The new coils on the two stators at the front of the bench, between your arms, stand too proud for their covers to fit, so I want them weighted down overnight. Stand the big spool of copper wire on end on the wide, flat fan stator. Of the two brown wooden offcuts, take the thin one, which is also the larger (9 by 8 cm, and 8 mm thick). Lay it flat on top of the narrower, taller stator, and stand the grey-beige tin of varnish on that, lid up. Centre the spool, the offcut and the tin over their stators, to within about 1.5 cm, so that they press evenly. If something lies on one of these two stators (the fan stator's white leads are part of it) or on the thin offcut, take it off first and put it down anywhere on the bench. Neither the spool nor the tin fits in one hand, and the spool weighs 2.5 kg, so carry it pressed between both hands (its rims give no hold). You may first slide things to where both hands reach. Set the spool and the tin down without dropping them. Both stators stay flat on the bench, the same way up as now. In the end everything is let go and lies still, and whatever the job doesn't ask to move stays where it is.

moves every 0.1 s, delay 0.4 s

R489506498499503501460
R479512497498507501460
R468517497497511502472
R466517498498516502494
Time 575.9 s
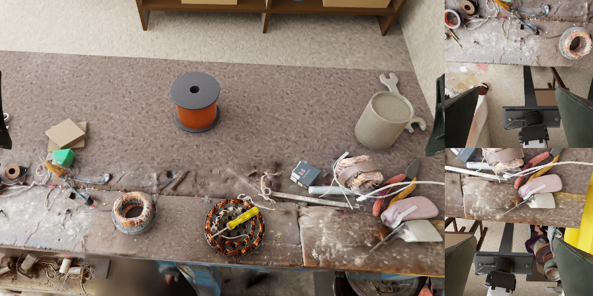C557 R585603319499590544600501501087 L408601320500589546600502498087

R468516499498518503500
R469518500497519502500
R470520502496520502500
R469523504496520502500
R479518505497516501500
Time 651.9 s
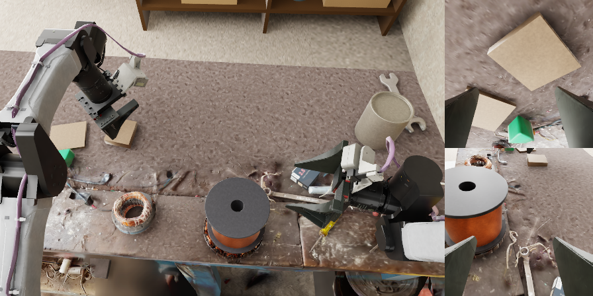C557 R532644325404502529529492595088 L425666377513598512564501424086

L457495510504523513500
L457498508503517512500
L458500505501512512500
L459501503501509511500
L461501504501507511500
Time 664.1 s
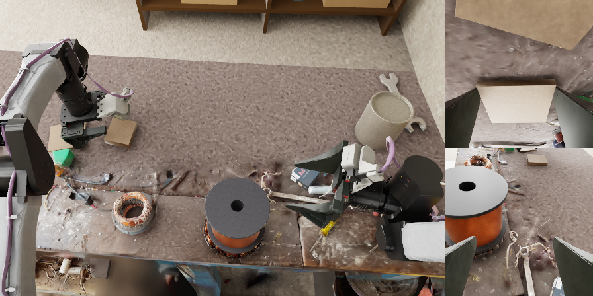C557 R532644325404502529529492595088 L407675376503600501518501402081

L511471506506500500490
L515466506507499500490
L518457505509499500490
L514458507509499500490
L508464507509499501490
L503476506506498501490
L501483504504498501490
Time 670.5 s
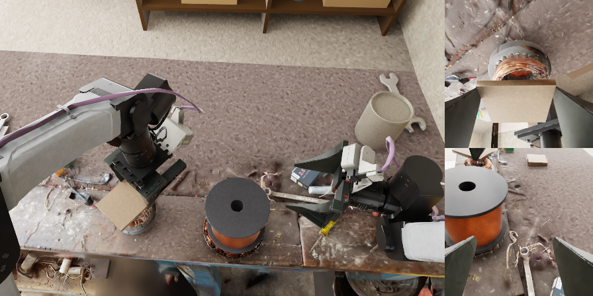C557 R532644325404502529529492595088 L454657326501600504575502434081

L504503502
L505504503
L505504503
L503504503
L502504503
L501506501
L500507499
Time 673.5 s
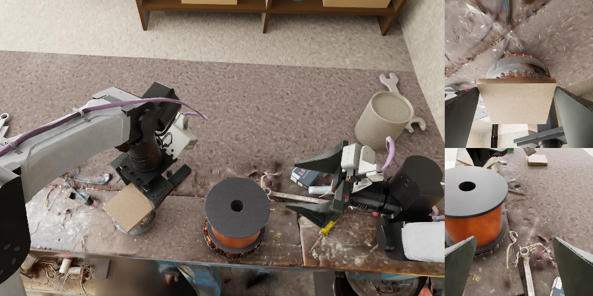C557 R532644325404502529529492595088 L456662327500600503575502434086

L501490501503500498500
L500490501503500498500
L500490501503500498500
L500490500503500499500
L500491501
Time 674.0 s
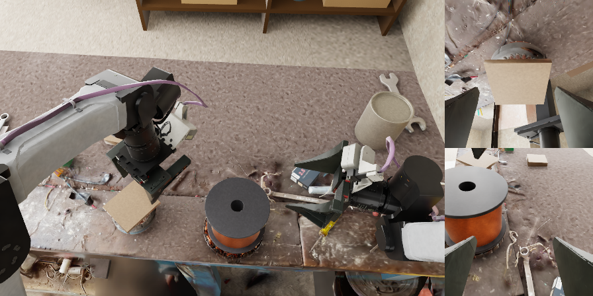C557 R532644325404502529529492595088 L456655328500600503575502434086

L500494500
L500497500
hold
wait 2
R502499501
R505497501500500498500
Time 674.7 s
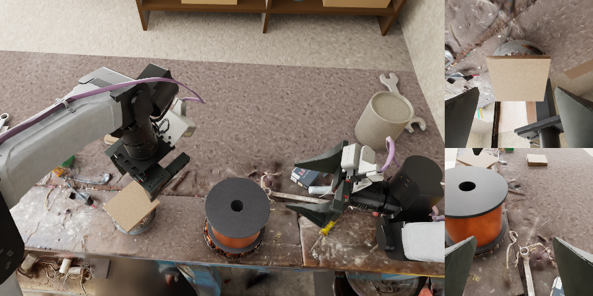C557 R532644325404502529529492595088 L456652328501600505575503434086

R509496502499501497500
R512488505504501496500
R513484508507501496500
R513484508507501496500
R514485508506501495500
R514485509506500495500
R515483511508500495500
R515483511508501495500
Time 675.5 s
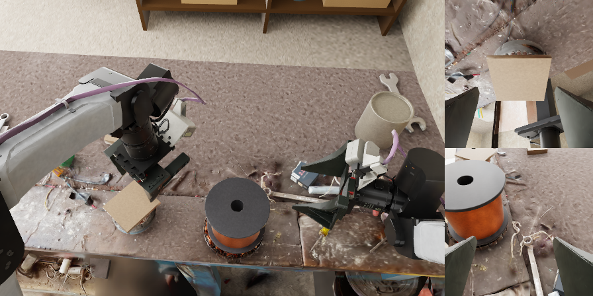C557 R536645324406508532532501595088 L456652328501600505575503434086

R516484510507501494500
R517485511507502493500
R520487514507502493500
R521489515506503492500
R527494516504504492500
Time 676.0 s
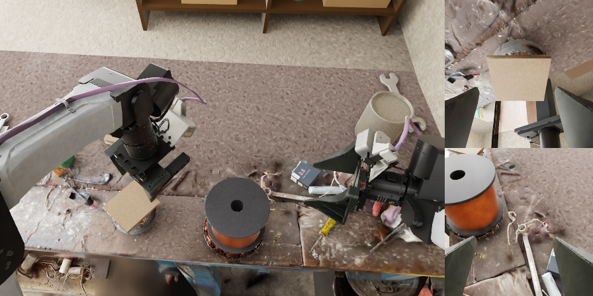C557 R541644326407515535536506593088 L456652328501600505575503434086

R532499518502505492500
R540501520503507493500
R543499520505508493500
R545497519505508494500
R531497515505505495500
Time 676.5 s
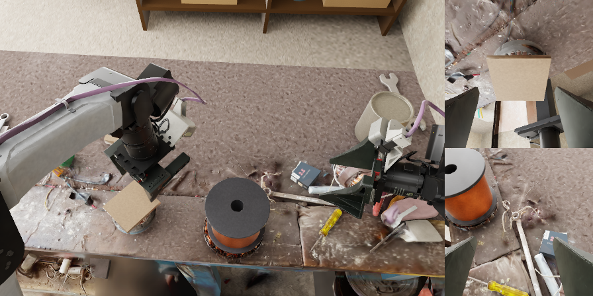C557 R549641328411524538541510591088 L456652328501600505575503434086

R531498515505505495500
R535499514502506496500
R544499516501509496500
R531499513502506496500
R530501513502506496500
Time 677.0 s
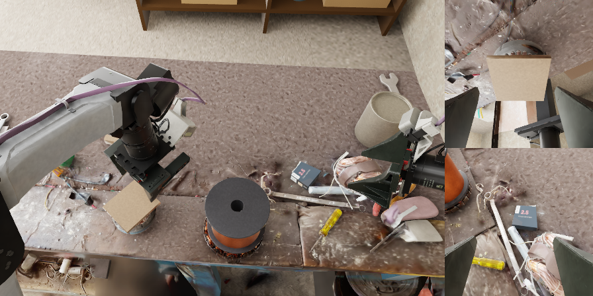C557 R565642333418530548552508585088 L456652328501600505575503434086

R533503515500507497500
R542505518499509497500
R531504514499507498500
R529507515500504498500
R530511517
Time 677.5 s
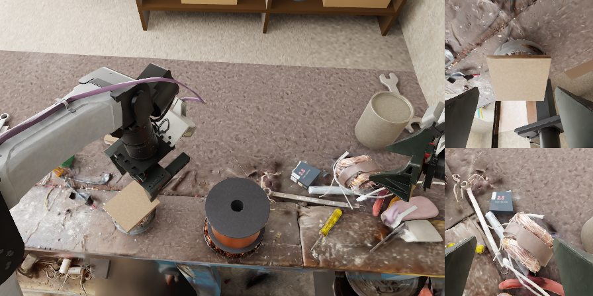C557 R577642337424534555560505580088 L456652328501600505575503434086

R537514521501501499500
R537517523
R535516526504500497500
R532515526504499497500
R531516526503499498500
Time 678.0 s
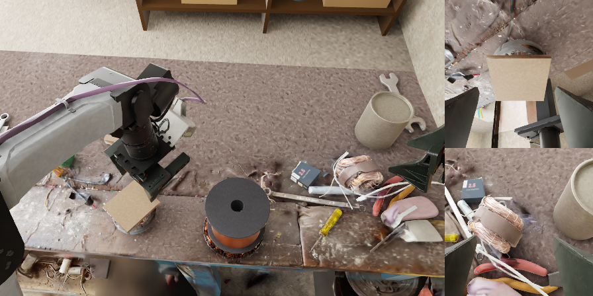C557 R591646343430538561568506573088 L456652328501600505575503434086

R531518527503499498500
R529519526503500498500
R520514518
R510513516
R505513517
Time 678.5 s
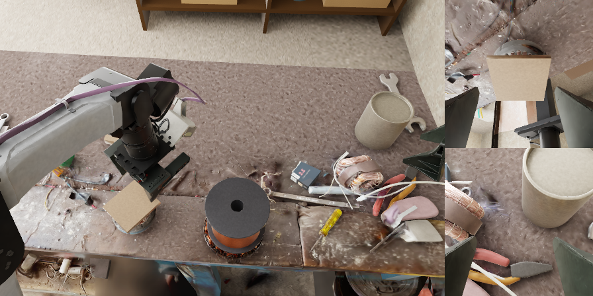C557 R605653353432539562568504573088 L456652328501600505575503434086

R503514518
R501514515
R498511513
R495509512
R493508511
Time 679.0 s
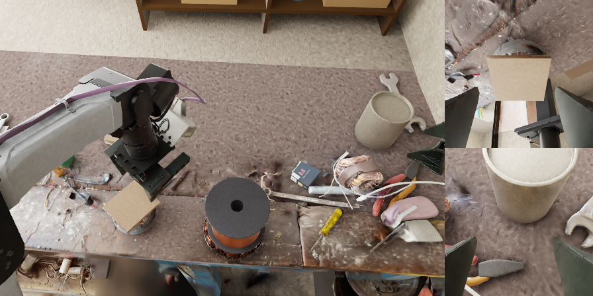C557 R611659360433539563569500573088 L456652328501600505575503434086

R492508510
R491510508
R490512507498499503500
R490513504498499503500
R491512502497499503500
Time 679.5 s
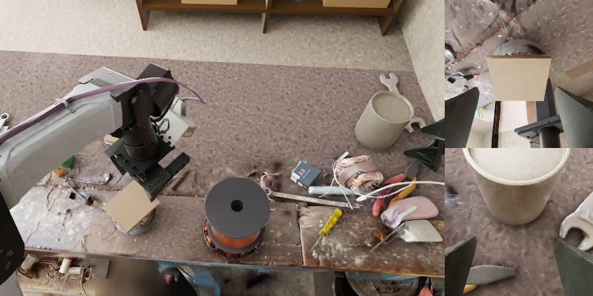C557 R612661364434539564569499572088 L456652328501600505575503434086

R492512500497499504500
R493512499497499504500
R493511499497499504500
R493510499498499503500
R494508499498499503500
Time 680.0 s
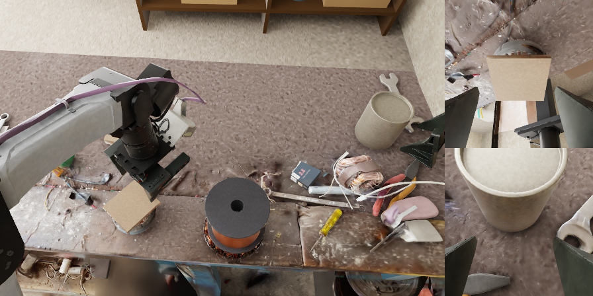C557 R611662366434539564569498572088 L456652328501600505575503434086

R495504499
R497502499
R498500499
R498499500
hold
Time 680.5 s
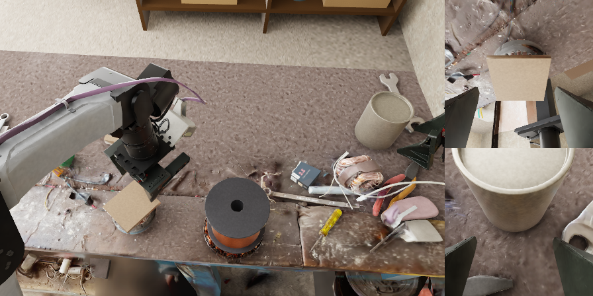C557 R609664366433539563569501573088 L456652328501600505575503434086

hold
hold
hold
hold
R493499507 L499496505501501495500
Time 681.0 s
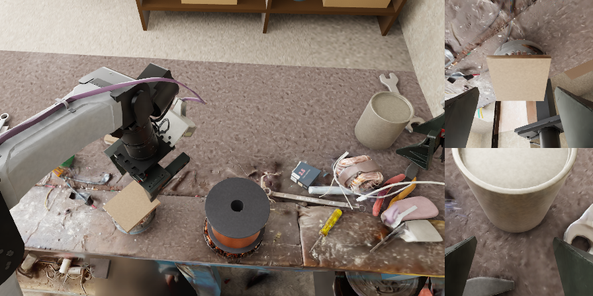C557 R609664366432539563569501573088 L456652328501600505575503434086

R486498515 L498493510503502491500
R482498518 L499486515505504486500
R482500515499501500500 L501480520507505482500
R483499511498501502500 L505482523508507480500
R482497508498500503500 L509485525508508479500
R479491508500496504500 L511496522506509479500
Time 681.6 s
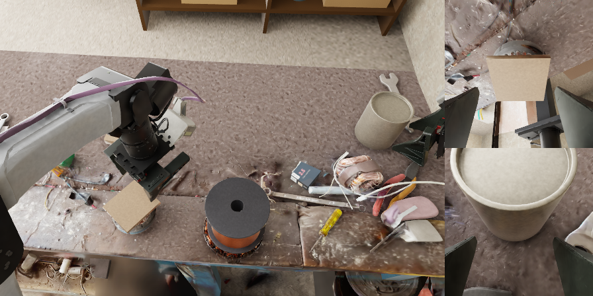C557 R606664369432537563568500574088 L456652329504600506574501433086

R472487509502492504500 L512504519504509479500
R469485513504490503500 L513512516503509480500
R470482518505489501500 L512520512500509480500
R469482520505489499500 L512525511499509481500
R469483522507488497500 L512529513498509480500
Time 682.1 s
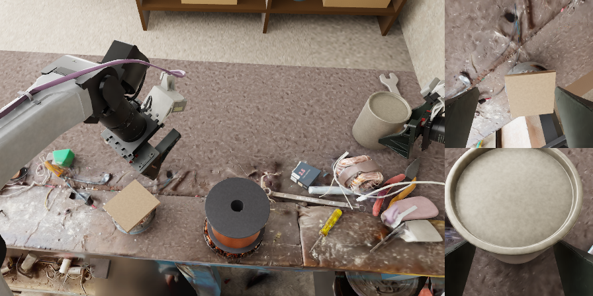C557 R599664373430536561566502575088 L458647339527595517570493429086

R465484523507487497500 L513529513498509480500
R461485523507485497500 L513526512499509480500
R472486519507489497500 L509520504498507485500
R470486516508489497500 L509517504499507485500
R467487514507488497500 L509518508500507483500
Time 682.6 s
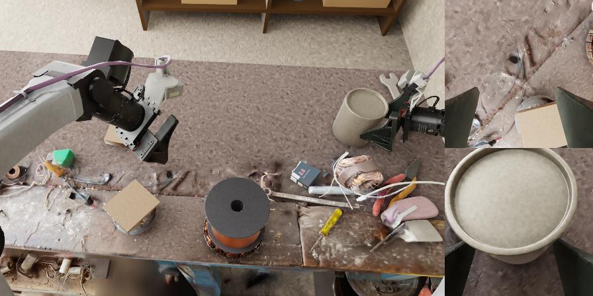C557 R588663376422536552558507581088 L463649348548584523562485423086

R474487513507490497500 L506520506498506486500
R467487509507491498500 L505522504497505486500
R462488503506492500500 L508520507499506484500
R468488501504494500500 L506518505498505485500
R463484498503494501500 L506521504496505485500
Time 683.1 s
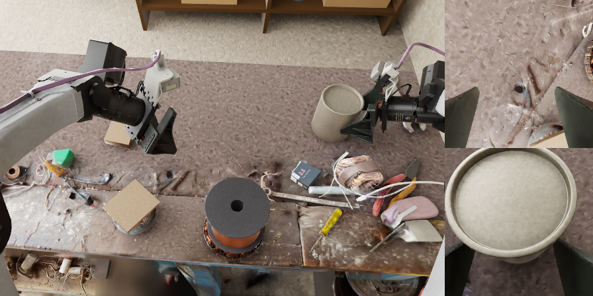C557 R575663380416537539545507589088 L468651356566571525553480418086

R460478497504494500500 L507520507498505483500
R467477498504495500500 L505520504497505486500
R463476497504495500500 L505520502495505485500
R460476497505494501500 L506519506497506483500
R470476498504496500500 L504518503496505486500
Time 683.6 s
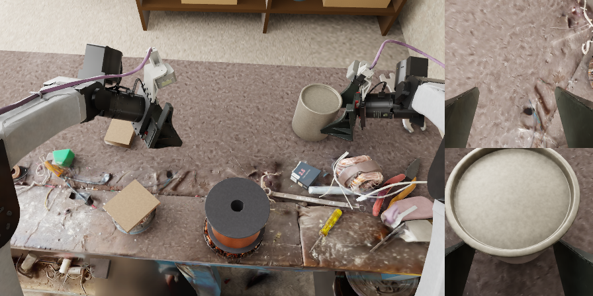C557 R562663382413537532536505593088 L471652363578558525545477414086

R465476495504495502500 L503520500494505486500
R462476494505495503500 L505518503497505486500
R469476495504496503500 L502518500496504488500
R464477492503495503500 L501523496493504489500
R460476491504494503500 L502523497494504489500
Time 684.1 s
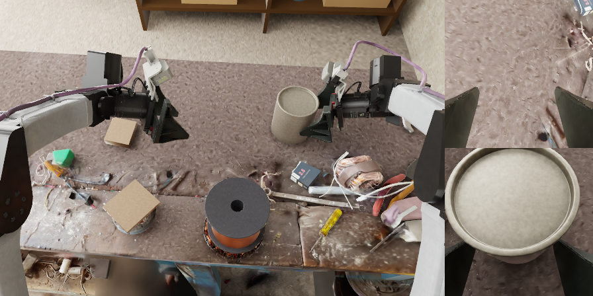C557 R548663380410536525529505596088 L475654369588541524536476410086

R468477492503495503500 L500524495492504491500
R463477491503495503500 L501527492490504492500
R460477491504495503500 L503526494493505491500
R470477493504496502500 L501524493493504493500
R468483491502496502500 L503520491492504494500
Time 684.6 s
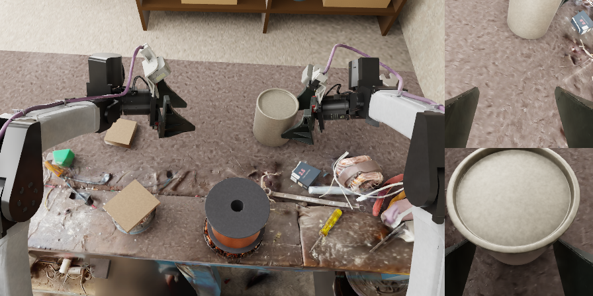C557 R536663378408533521524504597088 L479653375594525524529480406086

R470486493502497502500 L505513493495504494500
R471489493501498502500 L505509494497504495500
R478489494 L503516492494503497500
R480490494 L504517492495503497500
R483491495 L505517493496503497500
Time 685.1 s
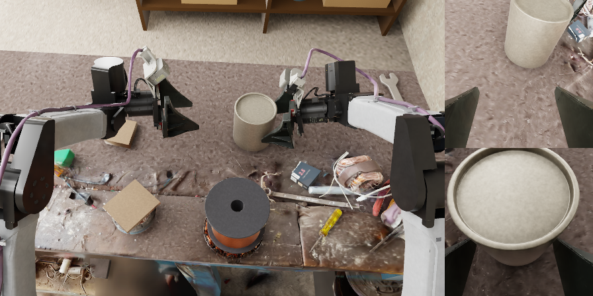C557 R522663375406530515517504598088 L482654377597515521524480405086

R483492495 L505518492495504497500
R484493495500500500500 L504520492494504497500
R485493495 L503519493495503498500
R487492497 L502519493495503498500
R488493497 L503517494496503498500
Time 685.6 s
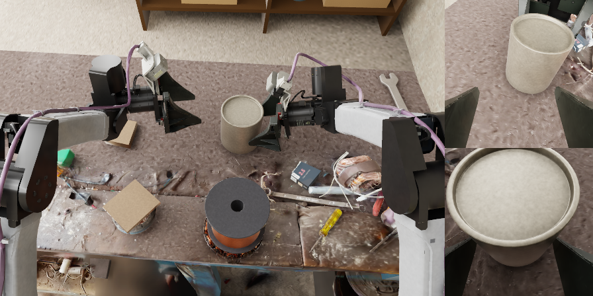C557 R515664373405528513515504599088 L484650379598508521522483404086

R488493497 L503519494496503498500
R488494497 L504520494495503498500
R489494497 L503519494495503499500
R491494498 L502518494495503500500
R494493499 L501517495496502500500
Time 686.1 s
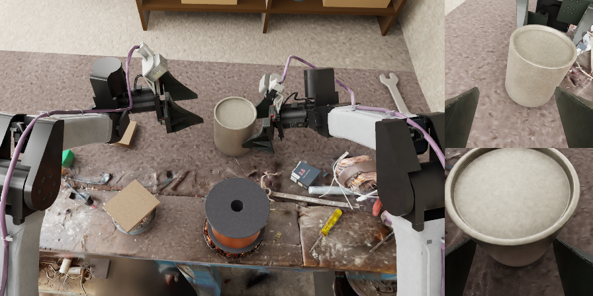C557 R511664372405528512514505599088 L485650379598505520520483403086

R495493499 L500516495497502500500
R496493500 L500516495497502500500
R496493499 L500517495497502500500
R496493500 L500516496497502500500
R497493500 L500511496
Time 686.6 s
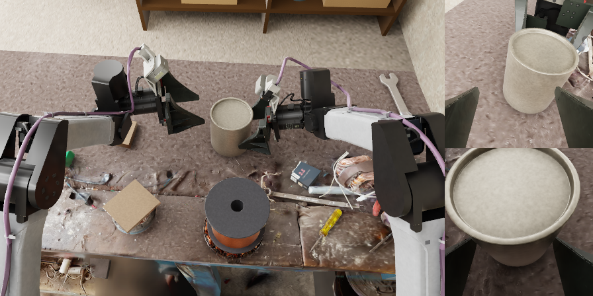C557 R509664371405527512514505599088 L486650378598503519519482404086

R498493501 L500505497
R500493501
R500493502
R501493502
R501493502
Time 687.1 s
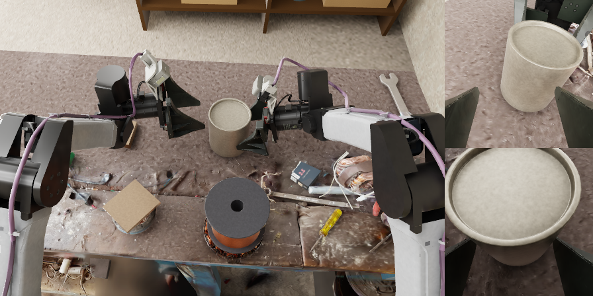C557 R508665371405529513515505599088 L486654378598503517517479404086

R500493502
R501493502
R501493502
R500494502
R500494502
R500494501
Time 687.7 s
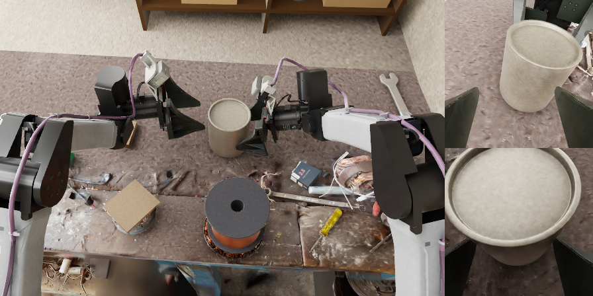C557 R508665370405529513515505599088 L486655377599503517517479404086

R501497501
hold
R501503501
R501503501
R501503501
R501503501
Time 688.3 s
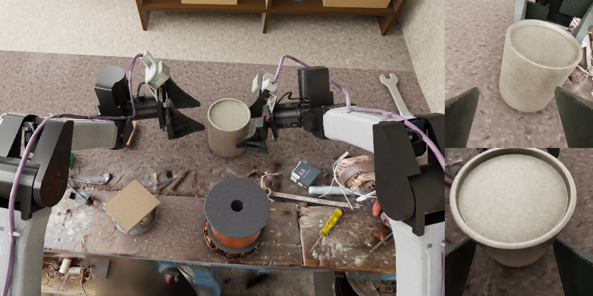C557 R508662371405528513515504599088 L486655377599503517517479404086

R501503501
R507502501 L499495500501499500500
R513500500 L499490499502498500500
R518499499 L499483496504497500500
R522497498 L499474495506496500500
R517493500505500503500 L501471495508496499500
R510489501509500506500 L503472495509496499500
R505491496508500507500 L506481495506495500500
R503497491503500506500 L508487495504495500500
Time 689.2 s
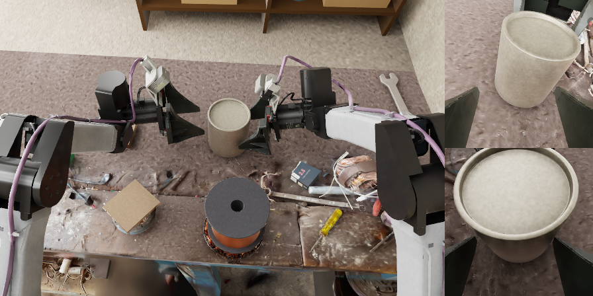C557 R509662370405528512514505599088 L485657375599504516517476404086

R504503491500500506500 L510487497505495500500
R505504492499501506500 L510485498505494500500
R506509492498501505500 L508484499505495499500
R506515492495501505500 L506482501506495499500
R504514494493502503500 L504485503504495500500
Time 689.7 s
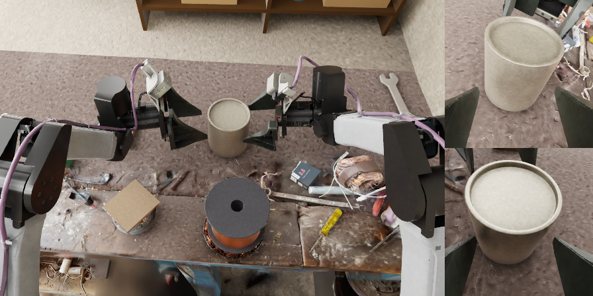C557 R511657371402517513512489599088 L487655370598504519519479404086

R503515495490502501500 L503486504502496500500
R503517496489503500500 L503485505502496500500
R502514497492503500500 L502486505502497500500
R501512498493504500500 L502487505501497500500
R501511498494504500500 L502488504501497500500
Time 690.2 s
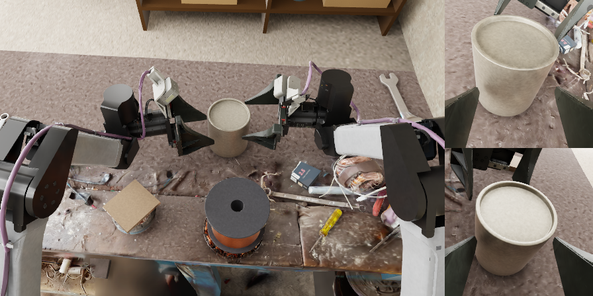C557 R510651370401506511510478597088 L491656368597504522523480405086

R501509499494504500500 L502488504
R502510500494504500500 L502488504
R502511500494504499500 L501488504
R502512500494504499500 L500488504
R502513500495504499500 L500488504
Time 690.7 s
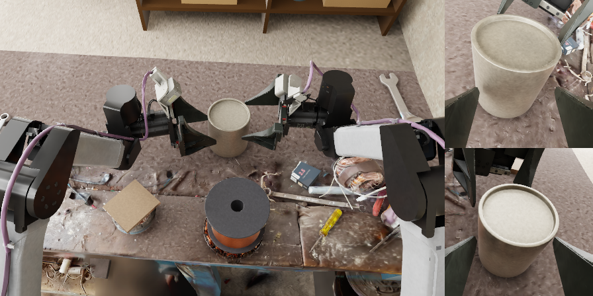C557 R510651369401505511510480598088 L492657368597505524524479405086

R502513500495504499500 L500488504
R502513500495504499500 L500487503
R502510501496503499500 L500488503
R501508501497503499500 L500492502
R501506501498502499500 L500498501
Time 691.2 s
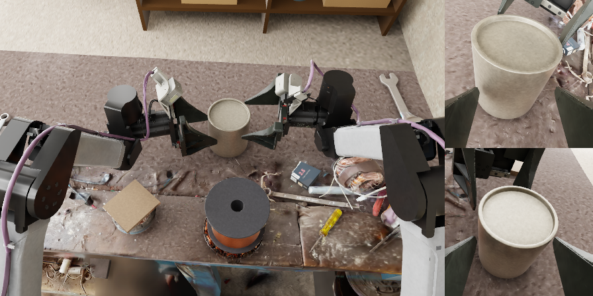C557 R510650369401504511511481598088 L492657368597505525525478406086

R500505501
R500502501
hold
hold
hold
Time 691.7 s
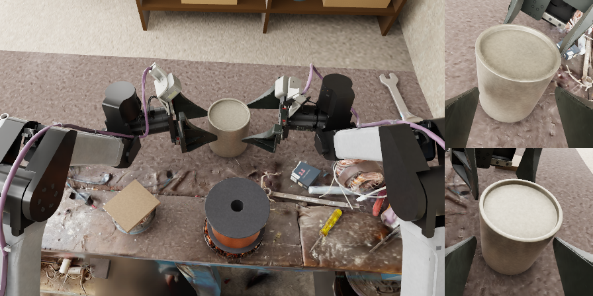C557 R511652369401505514513484598088 L492654369596505526526480406086

hold
R493501501501501500500 L508500502500497501500
R486502502501503499500 L515501504500494501500
R480501495500500500500 L521498499501497500500
R477499489500496500500 L521495494502501500500
